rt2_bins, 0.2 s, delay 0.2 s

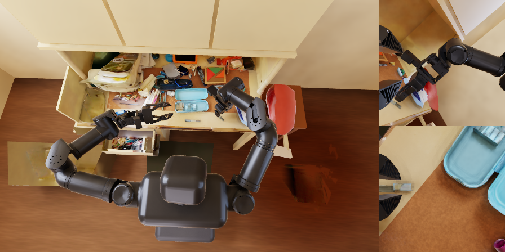R 497 -202 45, 0 0 -100, 65 -76 0, 21. L 415 88 286, 30 -95 -9, -75 -18 -64, 41. Camera 27 -21 1231, 30 1 -95, 3 -100 0

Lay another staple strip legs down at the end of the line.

0 128 128 124 128 128 128 199 128 128 128 128 128 128 141
